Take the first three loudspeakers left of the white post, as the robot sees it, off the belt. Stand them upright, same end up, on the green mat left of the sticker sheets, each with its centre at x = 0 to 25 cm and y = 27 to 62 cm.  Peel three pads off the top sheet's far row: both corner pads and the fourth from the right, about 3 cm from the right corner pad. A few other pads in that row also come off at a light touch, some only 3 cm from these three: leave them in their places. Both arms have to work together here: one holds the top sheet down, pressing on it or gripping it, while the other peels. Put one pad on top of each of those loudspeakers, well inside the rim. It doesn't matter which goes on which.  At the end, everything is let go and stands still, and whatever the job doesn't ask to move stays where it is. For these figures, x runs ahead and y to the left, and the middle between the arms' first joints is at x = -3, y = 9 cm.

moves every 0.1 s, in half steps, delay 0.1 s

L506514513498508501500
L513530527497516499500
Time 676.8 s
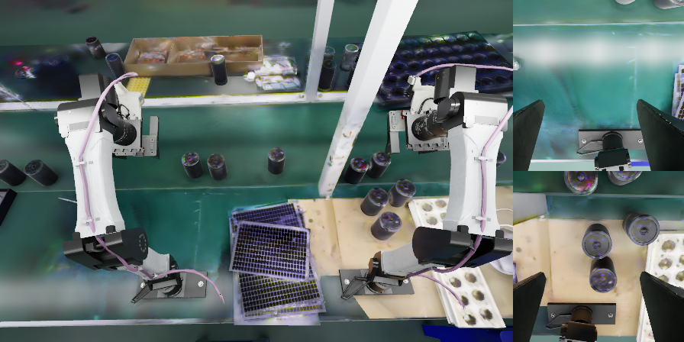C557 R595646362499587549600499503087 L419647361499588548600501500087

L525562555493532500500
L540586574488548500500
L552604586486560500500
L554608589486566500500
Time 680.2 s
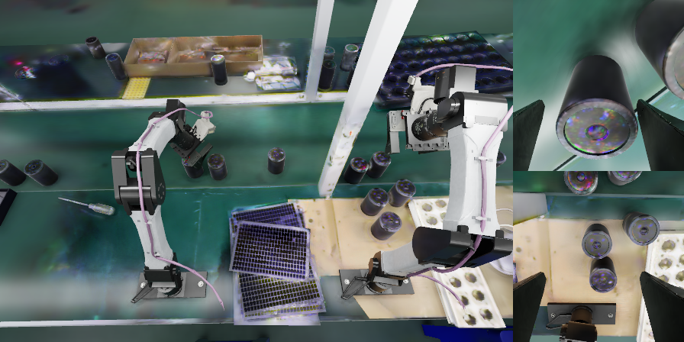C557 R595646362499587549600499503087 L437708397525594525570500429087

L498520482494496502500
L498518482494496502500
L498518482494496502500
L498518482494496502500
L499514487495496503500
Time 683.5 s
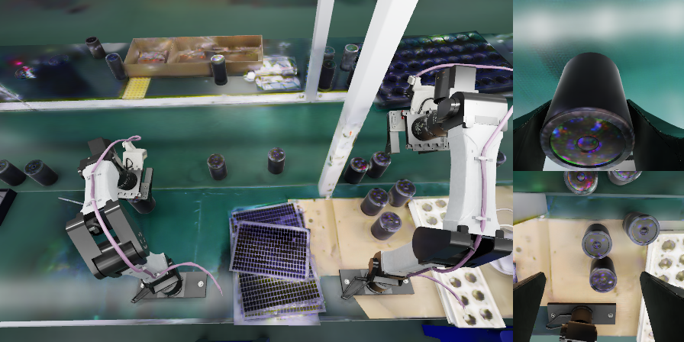C557 R595646362499587549600499503087 L400699352503595532600498496065

L485552484501490502490
L489538498504494502490
L490534499
L491522496
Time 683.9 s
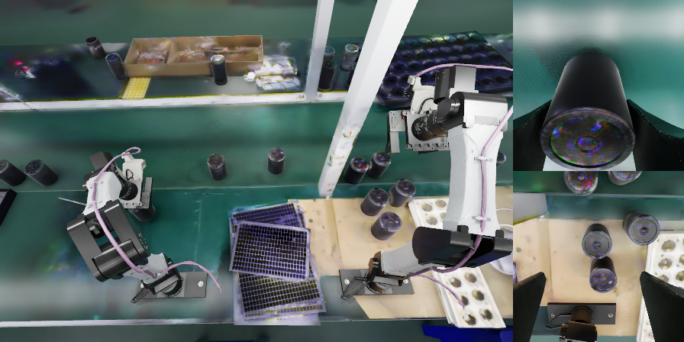C557 R595646362499587549600499503087 L398708350501594533600499499065

L491512496
L492504498
L492504498
L492504498
L492504498
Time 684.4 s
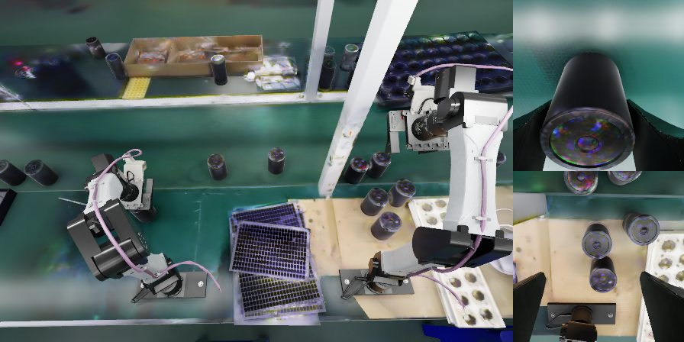C557 R595646362499587549600499503087 L398709350501594533600499501065

L493504497
L493504497
L493506497
L495506496
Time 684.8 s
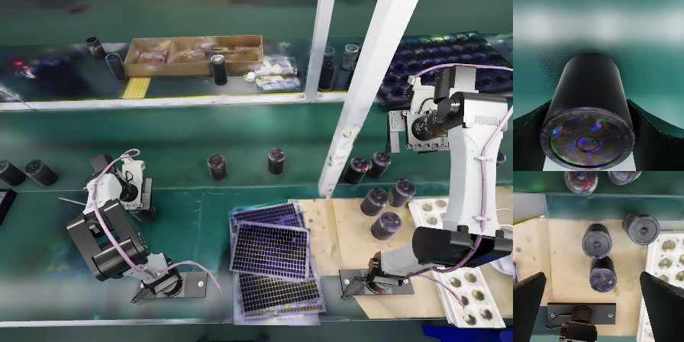C557 R595646362499587549600499503087 L398709350501594534600498502065

L495506496
L496504498
L495504496
L495506496
L496504498
L496504498
L496506498
L496504498497502502523
L496504498498502501523
L498504497498502501520
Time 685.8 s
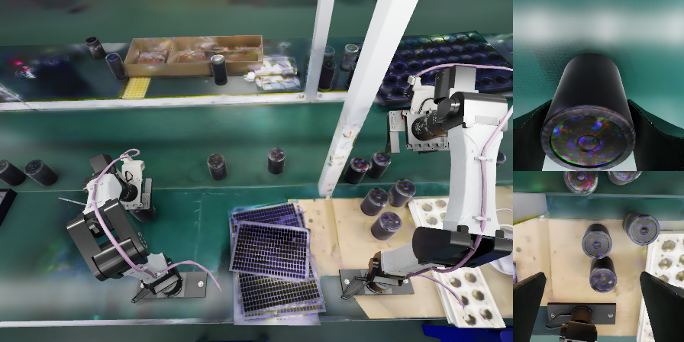C557 R595646362499587549600499503087 L397710350500594533600499502086

L503498498
L504494502
L504494502
L504494502
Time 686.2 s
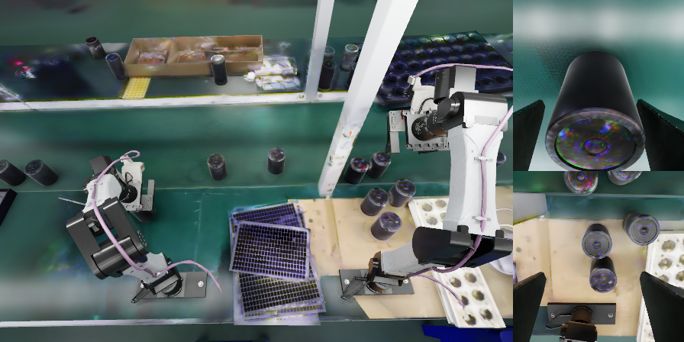C557 R595646362499587549600499503087 L397711349500595532600499502087

L504468510
L502442515
L498394539507500503500
L497356563511500507500
L540380586513502509500
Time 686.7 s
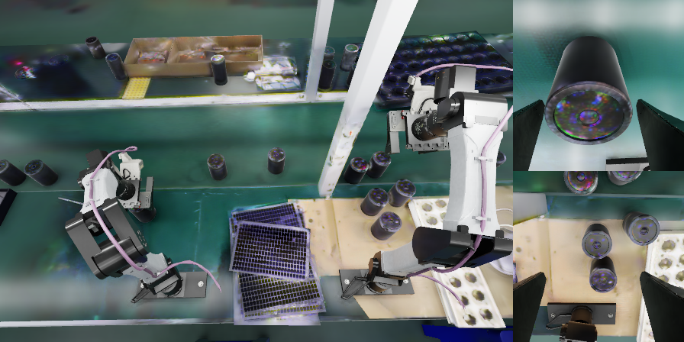C557 R595646362499587549600499503087 L398699350503596528600497501087

L581420598511502507500
L618468593
L626488591501494497500
L624492592502492499500
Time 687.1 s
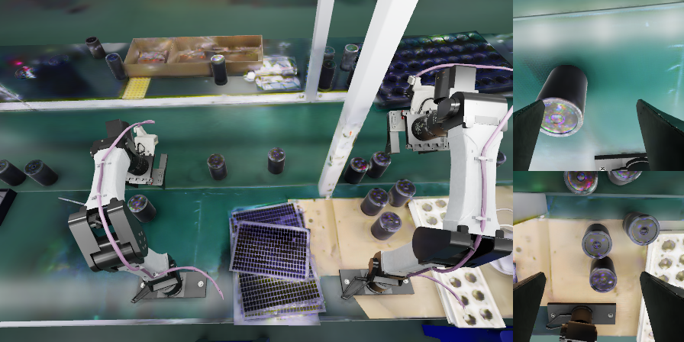C557 R595646362499587549600499503087 L416691364503595531600499492087

L625490596504490500500
L627486600506490501500
L628488601506490501500
L626490598506492501500
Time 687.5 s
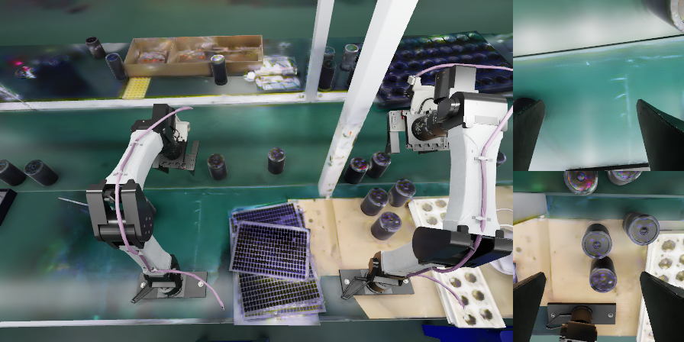C557 R595646362499587549600499503087 L438691379504595530599499488087

L621492591504492500500
L595492572504492500500
L572490558506492501500
L539490535506490501500
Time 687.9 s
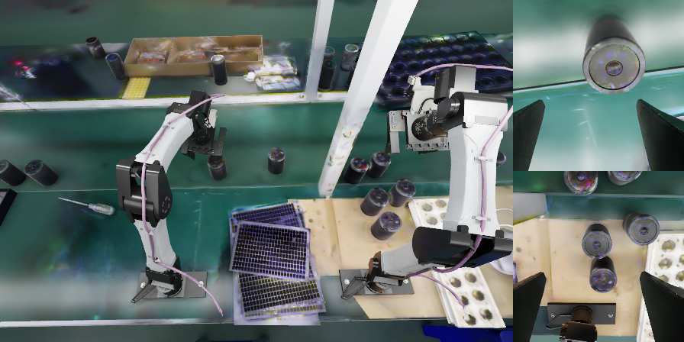C557 R595646362499587549600499503087 L455691390504595530599499487087

L519490523506492501500
L509492514504494500500
L507492515504496500500
L507492512
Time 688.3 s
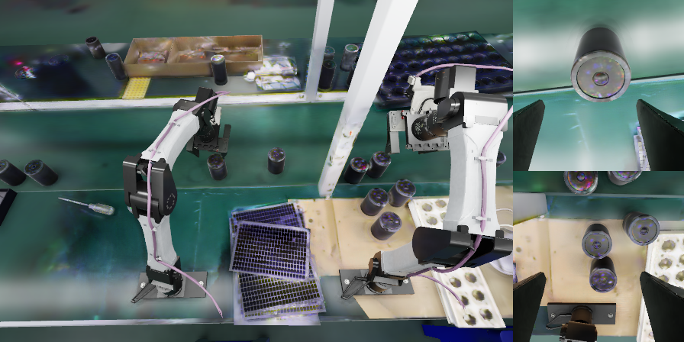C557 R595646362499587549600499503087 L457691392504595530599500489087

L507492512
L506494510
L506498506
L504500502
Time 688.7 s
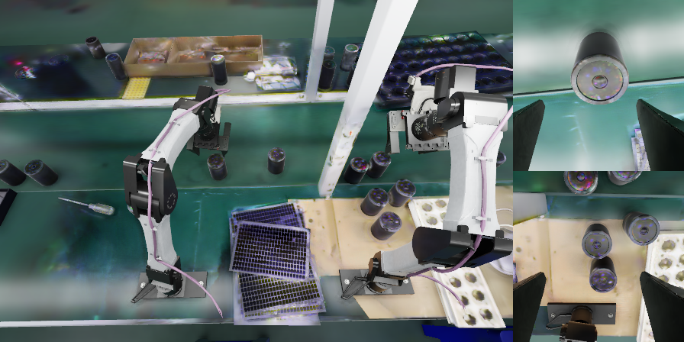C557 R595646362499587549600499503087 L457690393503595532600500491087

hold
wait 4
L505518497
L510538494
L511568488
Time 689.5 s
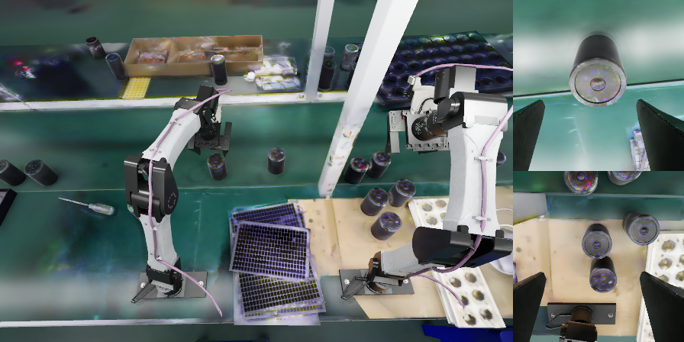C557 R595646362499587549600499503087 L458691395504594534600500491087

L506594475492498503500
L498592475492498503500
L495586477494498502500
L493574481494498502500
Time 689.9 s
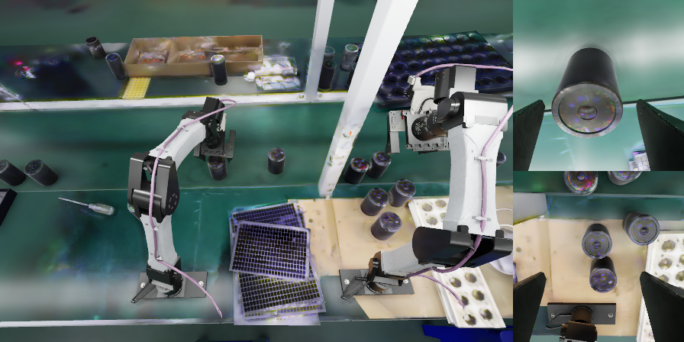C557 R595646362499587549600499503087 L460703395504593535600499491087

L493564478492500503500
L494546480492500503500
L493532481492500503500
L494522483494500502500
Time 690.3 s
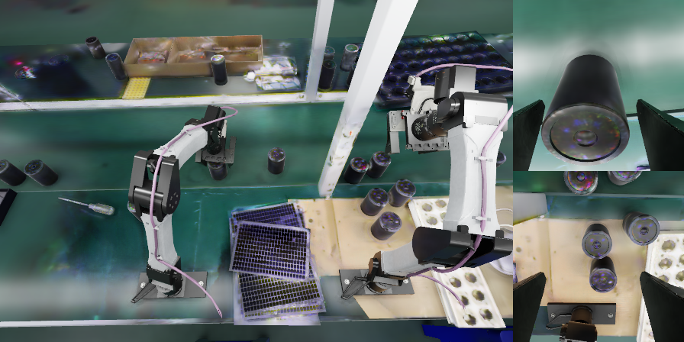C557 R595646362499587549600499503087 L460709394504594534600500491087

L495520484
L495520484
L495520484
L496516486
L497510492
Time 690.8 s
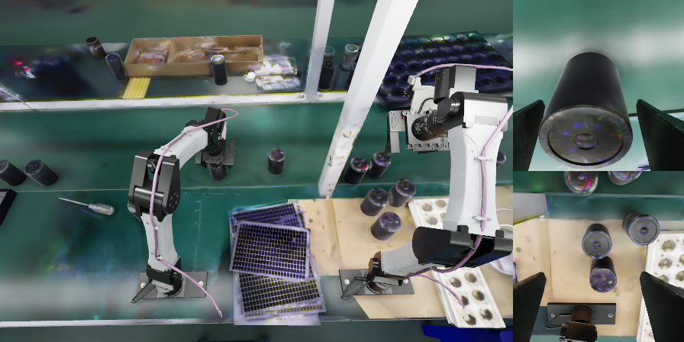C557 R595646362499587549600499503087 L459711392503595532600500491087

L498504497
hold
hold
hold
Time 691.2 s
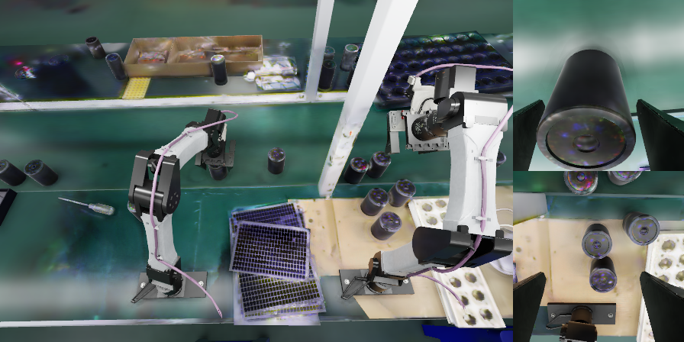C557 R595646362499587549600499503087 L459712392503595532600500491087

hold
L500500500500500500460
L500500500500500500460
L500500500500500500460
L502500499500500500460
